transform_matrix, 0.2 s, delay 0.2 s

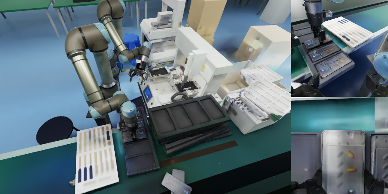R 331 -485 68, 3 0 -100, -30 96 -1, 75. L 311 -137 225, -25 -75 -61, -95 31 1, 87. Camera 442 -916 963, -5 66 -75, 100 7 0
right matrix: -0.955 -0.296 0.025 0.331 -0.297 0.955 0.002 -0.485 -0.024 -0.006 -1.000 0.068; gripper: 0.075
left matrix: -0.184 -0.951 -0.250 0.311 -0.582 0.310 -0.751 -0.137 0.792 0.007 -0.611 0.225; gripper: 0.087

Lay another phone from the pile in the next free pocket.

right matrix: -0.953 -0.304 0.016 0.339 -0.304 0.953 0.002 -0.483 -0.016 -0.003 -1.000 0.063; gripper: 0.034
left matrix: -0.183 -0.951 -0.251 0.311 -0.583 0.310 -0.751 -0.137 0.792 0.008 -0.611 0.225; gripper: 0.088
